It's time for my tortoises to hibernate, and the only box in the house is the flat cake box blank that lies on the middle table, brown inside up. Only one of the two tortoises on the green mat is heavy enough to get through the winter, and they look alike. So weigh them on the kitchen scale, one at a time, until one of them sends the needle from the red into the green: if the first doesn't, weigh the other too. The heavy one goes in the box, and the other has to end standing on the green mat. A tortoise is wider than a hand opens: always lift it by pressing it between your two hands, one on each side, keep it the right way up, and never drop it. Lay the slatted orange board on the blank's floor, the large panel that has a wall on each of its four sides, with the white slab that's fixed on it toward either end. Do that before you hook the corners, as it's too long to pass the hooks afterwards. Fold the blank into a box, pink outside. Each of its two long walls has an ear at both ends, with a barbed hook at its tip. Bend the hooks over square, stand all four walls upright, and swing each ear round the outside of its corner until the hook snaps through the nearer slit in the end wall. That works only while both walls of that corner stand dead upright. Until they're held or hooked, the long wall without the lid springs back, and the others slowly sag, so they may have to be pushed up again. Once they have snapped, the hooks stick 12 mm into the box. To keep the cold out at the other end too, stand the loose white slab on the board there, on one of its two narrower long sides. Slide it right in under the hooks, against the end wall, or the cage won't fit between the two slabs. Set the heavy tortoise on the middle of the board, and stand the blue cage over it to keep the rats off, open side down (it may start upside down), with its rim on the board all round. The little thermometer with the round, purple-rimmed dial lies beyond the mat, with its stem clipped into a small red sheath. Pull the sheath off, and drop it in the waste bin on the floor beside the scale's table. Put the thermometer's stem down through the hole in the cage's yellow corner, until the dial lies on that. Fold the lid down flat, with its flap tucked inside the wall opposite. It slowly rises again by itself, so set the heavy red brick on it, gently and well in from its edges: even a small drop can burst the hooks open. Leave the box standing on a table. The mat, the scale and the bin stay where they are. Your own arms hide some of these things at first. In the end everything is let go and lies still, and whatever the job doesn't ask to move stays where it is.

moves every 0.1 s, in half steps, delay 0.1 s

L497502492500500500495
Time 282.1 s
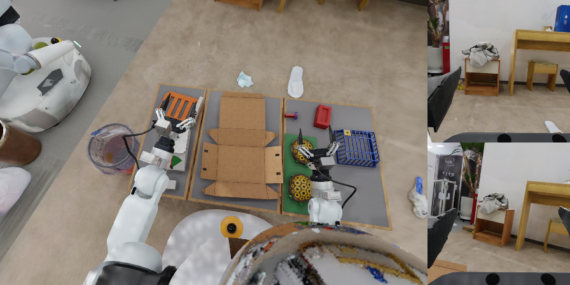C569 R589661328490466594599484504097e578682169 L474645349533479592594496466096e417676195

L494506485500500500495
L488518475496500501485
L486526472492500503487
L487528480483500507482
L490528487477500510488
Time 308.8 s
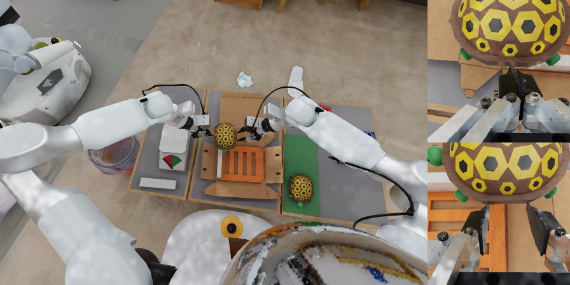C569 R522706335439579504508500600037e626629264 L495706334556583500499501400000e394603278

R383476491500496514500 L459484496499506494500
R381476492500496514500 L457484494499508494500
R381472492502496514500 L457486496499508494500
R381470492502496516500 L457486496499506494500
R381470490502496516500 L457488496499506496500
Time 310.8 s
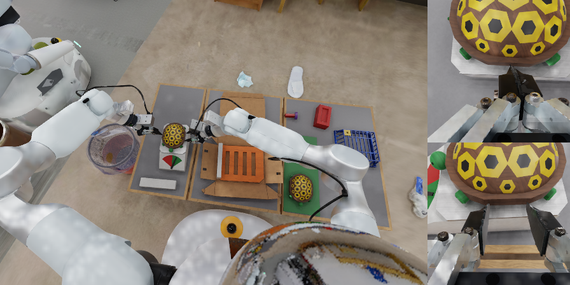C569 R465715339428569510514500599037e592644280 L438715340553585498493501400000e385608265

R476492486e493490507 L518504487497506496500
R476490486e493486509 L518500487e500510498
R484492488500496502500 L516500487498504498500
R490494489 L512500488
R495496493500498500500 L506502489
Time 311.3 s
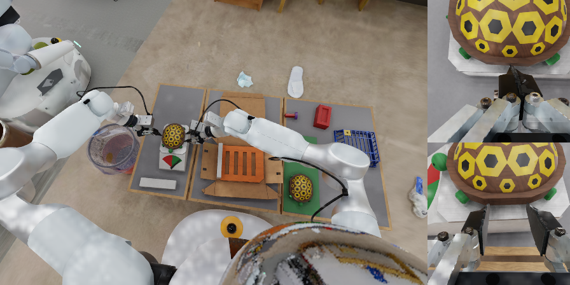C569 R465716338428568510514500599037e592642281 L437717340552585497492501400000e385609265

R497498494 L500502490498502500500
R501498494 L497502492
R505498495 L493502495
R505498495 L493502497
Re503490504 L495502497
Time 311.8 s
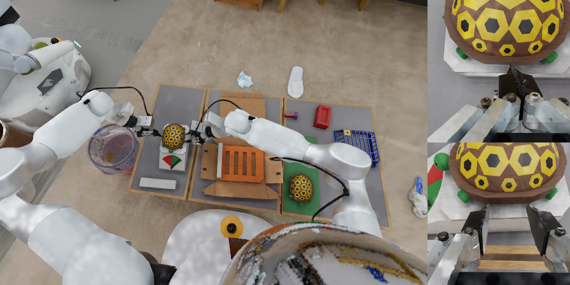C569 R465716338427568509513500599037e593642281 L437717339552585496491501400000e385609265

Re501490504 L497502496
L497502496
L497502496
L499502496
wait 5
R496502501
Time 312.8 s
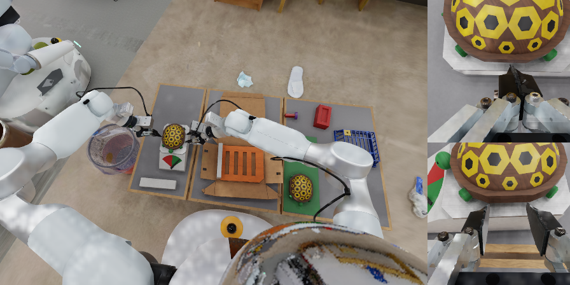C569 R466716337427568509513500599037e593641282 L436717339552585496491500400000e385609265

R492504501500502500500 L502500502
R484504502 L505500503500502498500
R482504499500502500500 L509498505500504498500
R479496495 L515496506
R476490489499500504500 L525492504501504496500
R472482486499498508500 L533488505501504494500
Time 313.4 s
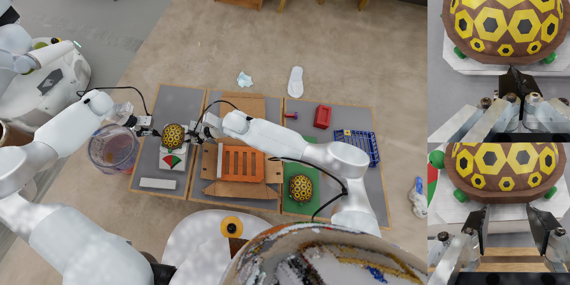C569 R464717338429569511515500599037e591641282 L436717339552585495490500400000e385609266

R467478485499496508500e493492507 L541484504503504491500
R467460485499496508500e496482511 L541466504503504491500
R467442485501494508500 L543448506503504491500
R466434487501494508500 L541444506503506491500
R466436487501494508500 L541450506503506491500
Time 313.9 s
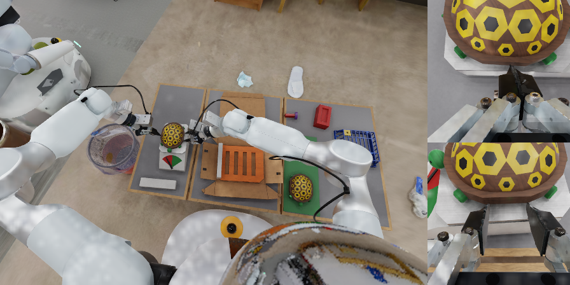C569 R464715338428569511516500599037e592639283 L437714339552585495491499400000e384608265

R463446485502494510500 L537466504503504491500
R461458486502494510500 L537478504503504493500
R463466483502496510500 L537484502501506494500
R463466483502496510500 L537484504503506493500
R463468483500494510500 L539484504503506493500
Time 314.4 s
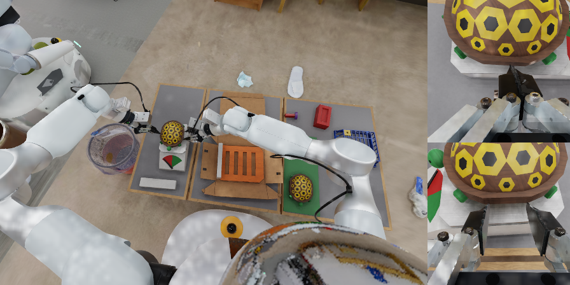C569 R465711339429569512516499599037e593637283 L437710339553585495491500400000e384607264

R463468483500494510500 L539484502503506491500
R463468483500494510500 L537484502503506491500
R461466484502496510500 L537484504501504494500
R461466484502496510500 L537484504501504494500
R461466484500494510500 L537484502503504491500
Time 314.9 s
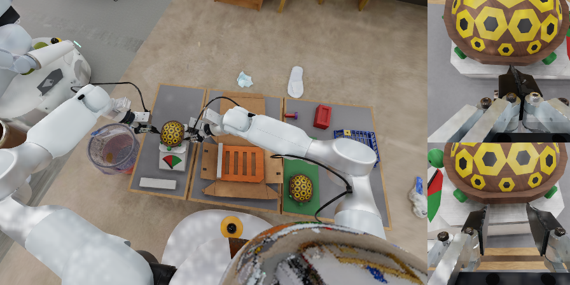C569 R465711339429569512516500599037e593638283 L437710339553585495491500400000e384607264

R463468483500494510500 L537484502503506491500
R461466484502494510500 L537484502503506493500
R461466484502494510500 L537484504501504494500
R461466484502494510500 L537484502501504494500
R461466484502494510500 L537484502501506492500
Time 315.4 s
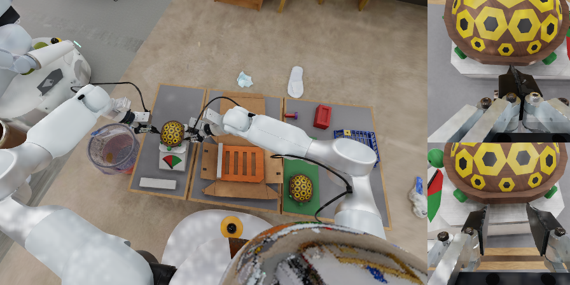C569 R465711339429569511516500599037e593638283 L437710339553585495491500400000e384607264

R461468484502494510500 L537484504503506491500
R461468484502496510500 L537486504503504493500
R461468484501496508500 L537486504503504493500
R461466482499494508500 L536486501501506494500
R461466482500494510500 L536484501501506494500
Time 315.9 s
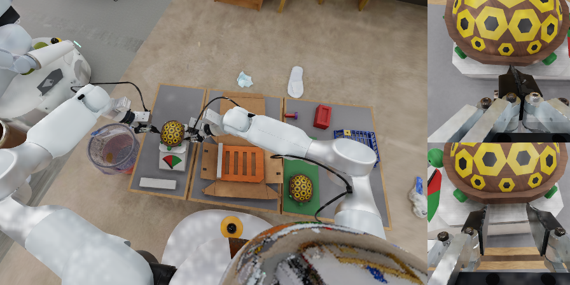C569 R465711339429569512516500599037e593638283 L437710340553585495491500400000e384607264

R461466484502494510500 L535484503501506494500
R461466484502494510500 L535486503503504493500
R461466484502494510500 L535486503503504493500
R461466484502494510500 L537486502501504494500
R461466484502494510500 L535486503501506494500
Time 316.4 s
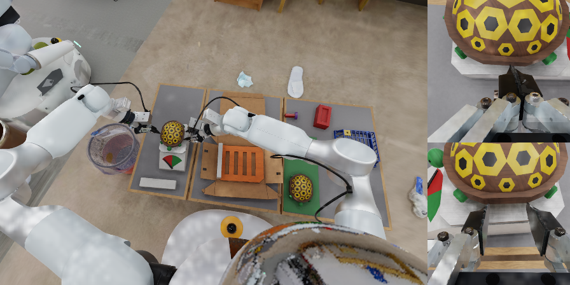C569 R465711339429569512516500599037e593637283 L437710339553585495491500400000e384607263

R461466484502494510500 L537484502501506494500
R461466484502494510500 L537484502503506491500
R461466484502494510500 L537486502503506491500
R479460479502494510500 L552478496501504494500
R494452475501494508500 L568470492501504494500
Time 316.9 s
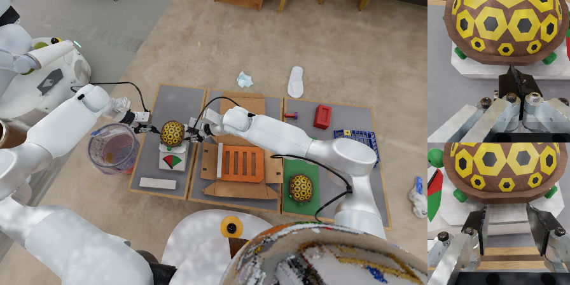C569 R465711338429569512516500599037e594637283 L438710339553585495491500400000e384607263

R518448469501494506500 L591464484503506491500
R529448465499494506500 L600464479503506491500
R525452466499492506500 L598468477503506491500
R527460466501492504500e543464489 L600474477503506491500
R533466463501492504500e545462487 L603478472501504492500
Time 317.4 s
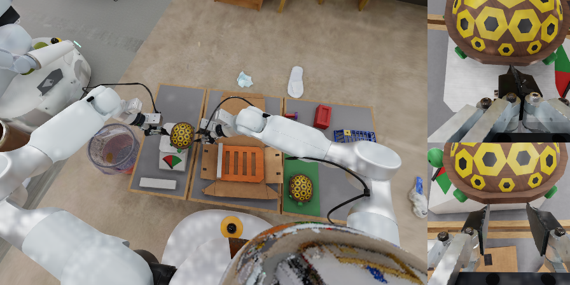C569 R477707335430571510515501599037e604634280 L449707336553585495492500400000e383606262

R533470463501492504500 L603480472501506492500
R533472465500494502500 L603478472502506490500
R537472464500494502500 L605478472502506490500e506514511
R535474462500492502500 L603480470500506490500e508514513
R535476464500492502500 L603482470501506492500
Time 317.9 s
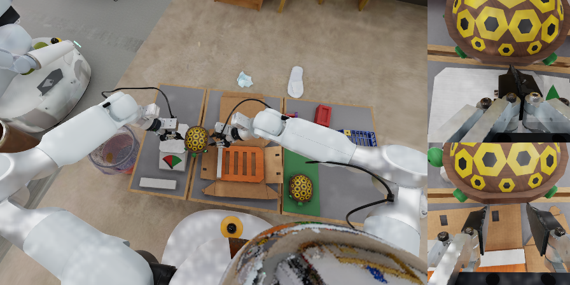C569 R493706330433574510515500599037e616627274 L465706330554584496493500400000e383607262

R537476464500492502500 L605482470501506492500
R533476465501494504500e537466476 L600480469501506492500
R533476465501494504500e535466475 L598482469501506492500
R537478464500492502500 L602484466501506492500
R533480467500492502500 L598484469501506492500
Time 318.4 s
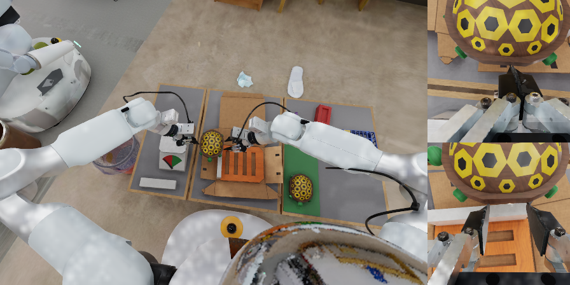C569 R511707324437577508514500599037e627620266 L484707324555584496494500400000e386609267

R529492467501492504500 L594494469500506490500e518524526
R527504468501492504500 L593508470500504490500e523532529
R521510466501494504500 L589512470501504492500
R519518467501494504500 L587516471501506492500
R520524469499494504500 L589520470501506492500
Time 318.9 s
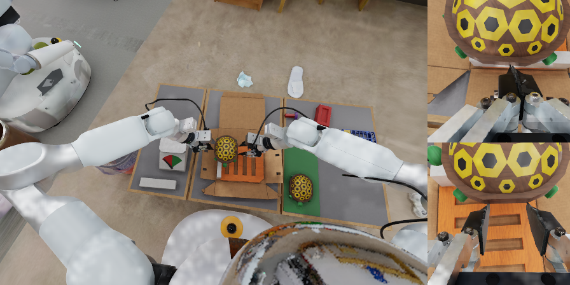C569 R527711320440580508513499599037e634617258 L499712320556583497495500400000e390614273

R517526467497494505500 L586524469501504492500
R510524472499492504500 L581520474500504490500
R502520473499492506500 L573514475500506490500
R494512477499494506500 L566508480500506490500
R489506479499494506500 L560502483500504490500
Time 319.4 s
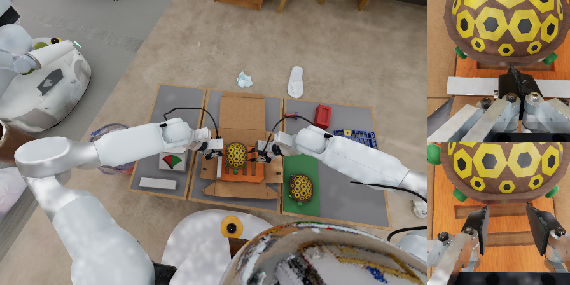C569 R537721316442581507512500599037e637618254 L510722316556583497495500400000e396620279

R483500482501494508500 L554496486500504490500
R476494486501494508500 L547488487501504492500
R474492486499494508500 L545486489501504492500
R472492486499494508500 L545488489501504492500
R474494486501494508500 L545490489500506490500
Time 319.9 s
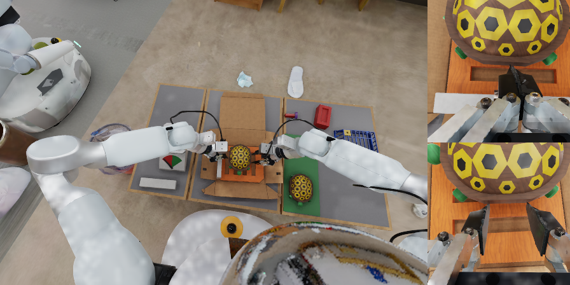C569 R542725315443582507512500599037e638619252 L514725315557582498495500400000e398623281

R472492486501494508500 L545490489500506490500
R472490486499494508500 L545488489501504492500
R472490488499494508500e500514498 L545488489501504492500
R468488489502494510500e498512498 L541482490501504492500
R462484490502494510500 L536480495503504491500
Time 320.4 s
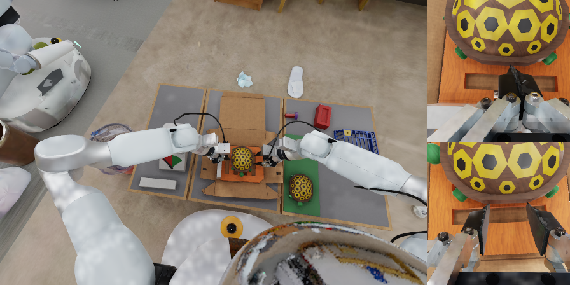C569 R545728314444583506511500599037e639620251 L517728313557582497495500400000e400625282

R460480492501494508500 L534478495503504491500
R460480490499494508500 L533478493501504492500
R460480490499494508500 L533476493501506492500
R460480490499494508500 L533476493501506492500
R460480492501494508500 L534476495503504491500
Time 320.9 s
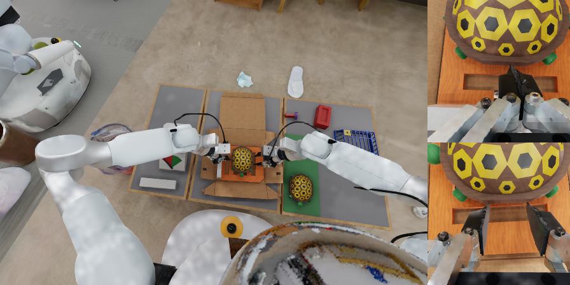C569 R545728313444582506511500599037e639620250 L517729313557582497495500400000e401625283

R460480492501494508500 L534476495503504491500
R460480492501494508500 L534476495503504491500
R460480490499494508500 L533478493501504492500
R460480490499494508500 L533478493501504492500
R458484490500494510500 L533482491501506492500
R458488488502494510500 L533486491501506492500
R457496486499494508500 L533496489501504492500
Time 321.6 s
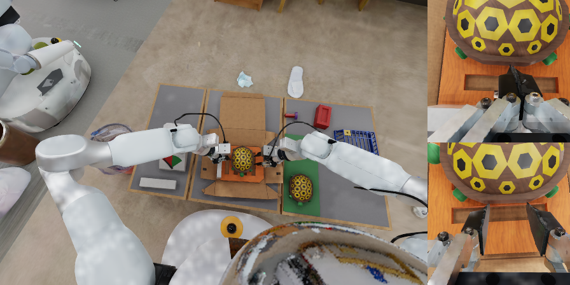C569 R545728314444582507512500599037e639620250 L517729313557582497495500400000e401625283

R457502484499494508500 L532502485501504492500
R461502486499494508500 L530498487501504492500
R466498487501494508500 L529492490501506492500
R475496496501494504500 L522492497501504496500
R484496498500496502500 L512494502
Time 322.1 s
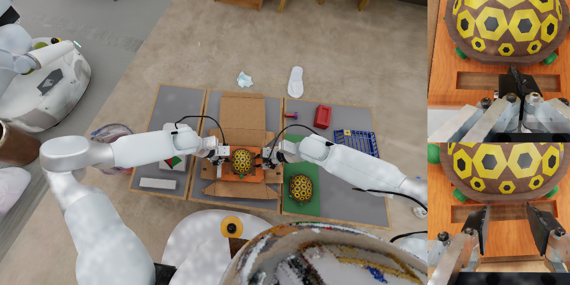C569 R545732312444582506511500599037e639622250 L517733312557582496495499400000e401626283

R494490501 L505490505502502498500
R504486501500498502500 L497486507502500500500
R510460500 L491456507
R514436502 L487434506
R513436506 L491434509
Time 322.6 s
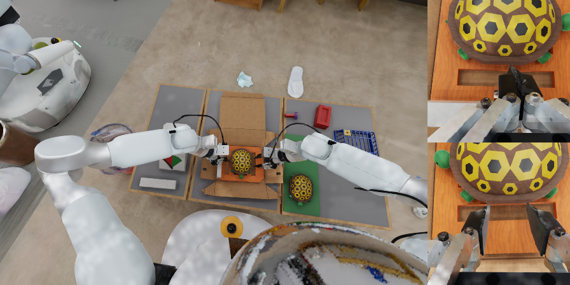C569 R546727312443582505510501600037e639620250 L515728312557582496494499400000e400624282

R509448507 L497448505
R507474503e508498485 L500472502
R503488504e504506489 L503488504
L501498504
L501498504
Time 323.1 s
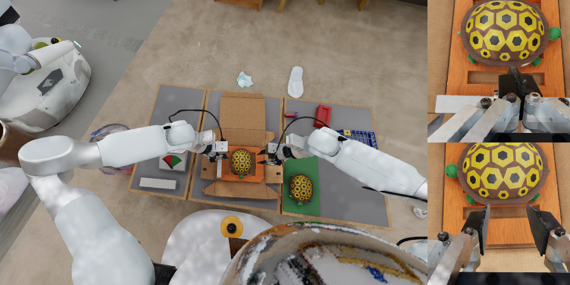C569 R547719313443582506510500600037e642617246 L514720312557582497494500400000e397620280

L501498504
L501498504
L501498504
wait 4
R503500504500504498500 L499500504500496500500
R507500507500510498500 L495498507500492500500
R512498514500518500495 L486498514498482502500
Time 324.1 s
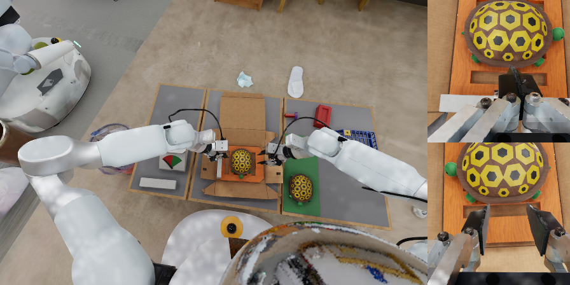C569 R548719313444582506511500599037e642617246 L515720313557582497495500400000e397620280

R519498519498526500495 L481500519496472503500
R524498525498532498491 L480500525498466502500
R527496528498536498493 L476500526496464503500
R527496528498538498491 L476498526496464503500
R527498528498538498494 L474498528496462503500e490492489
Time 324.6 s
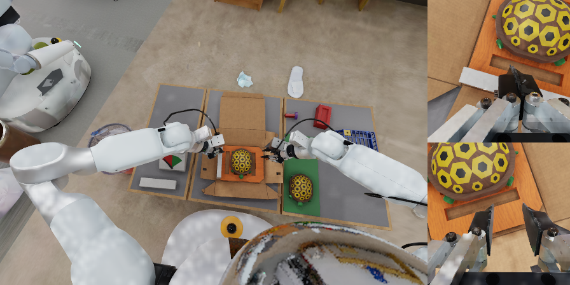C569 R554719319449583520538501592028e644618241 L509719321554583512524499403000e393621275

R525496529498536498492 L476498526496462503500e493490493
R525496529496536499494 L474500528497462505500
R527496528496536499491 L474498528498462502500
R527498528498536498493 L476498526498464502500
R527498528498536498492e499492506 L474500526496464503500e503492506
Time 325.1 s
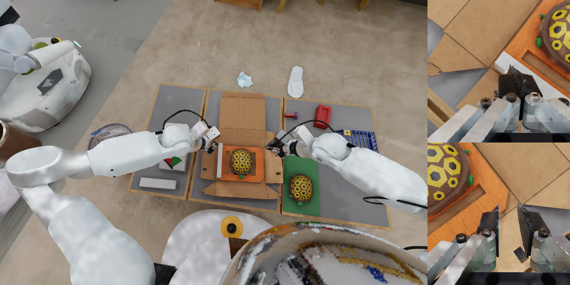C569 R561718327460585533567503574017e645620238 L503718330545585528556498417000e392621274

R524498527498536498495e498486514 L476500528496462503500e508488513
R525494531497536496494 L474498530497462505500
R521492533497536496500 L478498528496464503500
R521494533498536498500 L479496532498464502500
R521496529498534498500e490492526 L476500530496462503500
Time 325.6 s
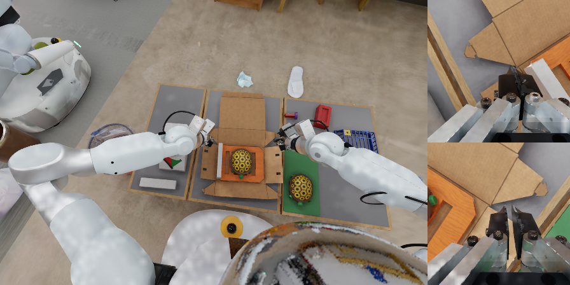C569 R569717335475587542589502546005e644619240 L496718338531587539581498442000e394621276

R523498531498536498496e489484532 L476500530496462503500e519500521
R525494535499536496500 L476500530498462502500e520500523
R523494533499532496500 L476498530499466504500
R516494528500528498500 L481500523496472503500
R512496523500522500500e488490528 L485498522498476502500
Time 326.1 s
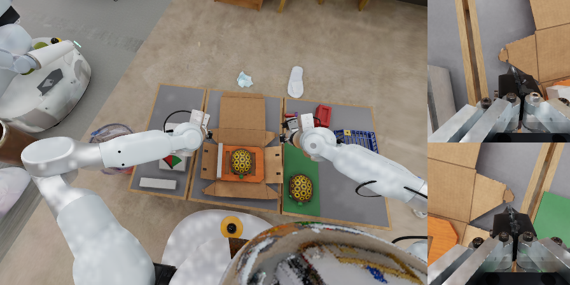C569 R575717341490588546598501519000e642619246 L490718345515588544595499469000e398622280

R504500514500512500500e491482522 L490500512500486502500
R508498513500510498500 L495500507500490500500
R510496513500512498500 L491502507498488500500
R508496515500512498500 L491502509498486502500
R509496517500514500500 L490502512498486502500
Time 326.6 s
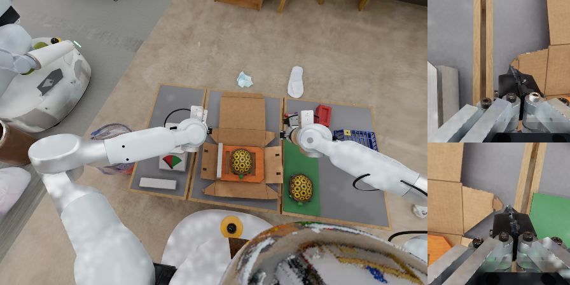C569 R578717344498589546600500503000e640618250 L487717350507589545599500485000e400623283

R504496514500510500500e493486517 L495502505498492500500
R503498510500508500500e493484517 L493502505500492500500
R506496511500508498500 L493502505498490500500
R505496509 L496504503498494500500
R499496506
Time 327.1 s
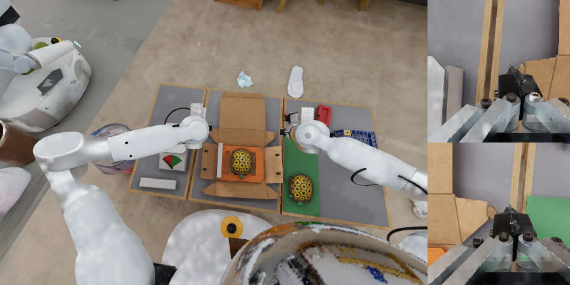C569 R580717347502589545600500495000e638616253 L486717352503589545600500493000e402624284

R498498502
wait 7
R500528498 L500526500
R499554496 L502554500
R500572488 L501568494
R500570488 L499562496
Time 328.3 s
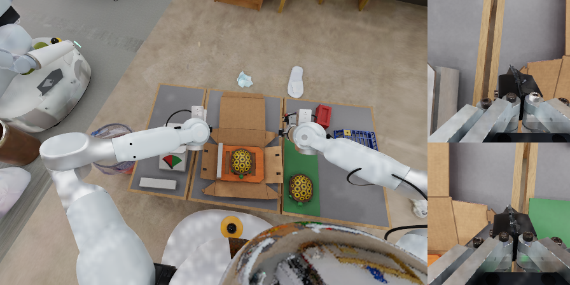C569 R580720348503589546600500494000e637618254 L486721352503589546600500494000e403626285

R493542493 L508534497
R485516494 L514512496
R471496498 L528494496
R463492496 L533490493
R455488495 L541486492e520518509
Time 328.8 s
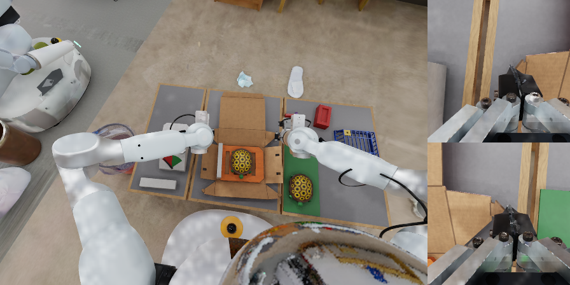C569 R577728346504589545600499494000e634622257 L489729351502589545600501494000e407630287

R452486493 L541482492e520518509
R466470491e498506500 L528470488
R478456489e507498491 L518458485
R499466464496500503500 L497462466497502492500
R515482439494500503500 L483476444496502488500
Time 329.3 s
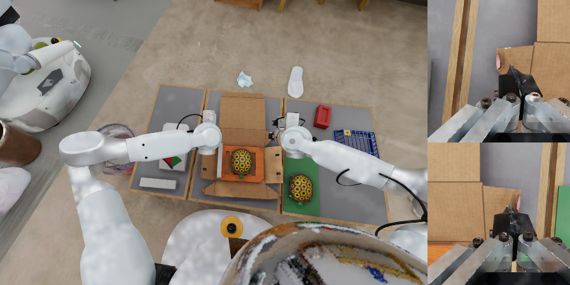C569 R570722343503589545600500494000e634622257 L496723347503590544600499494000e409631287

R524488432 L474488433494500489500
R523492428494500503500 L481492428492502487500
R523494426494500503500 L477492431492502487500
R523494426494500501500 L475492429494502489500
R516496447 L484494450497502492500e463498455
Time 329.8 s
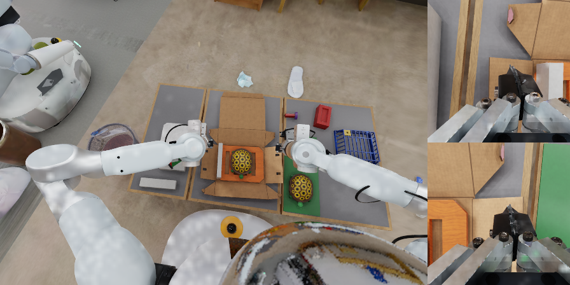C569 R574719327501591541600502494000e642619246 L490719332513591540599489494000e396627276

R516496447494500503500e519498455 L484496448495502491500e464498451
R519494440494500503500 L483494442494500489500
R521496438 L477494441495500491500
R514498447496500501500 L486494449495502491500
R509500464 L489496469497502494500
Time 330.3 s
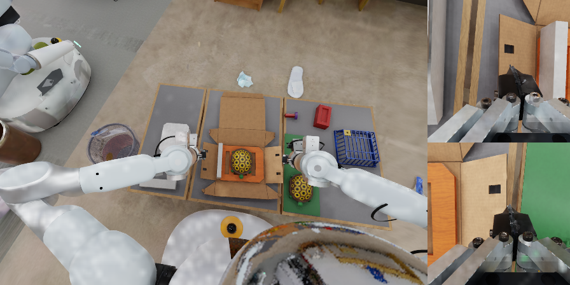C569 R578718314500593538600503494000e646617235 L485718319521591536598480494000e386624264

R508500472 L492498473497500496500
R508500472496500501500 L492498473497500496500
R508500472 L492498475
R507500479 L493498479497502496500
R507500481 L495498483
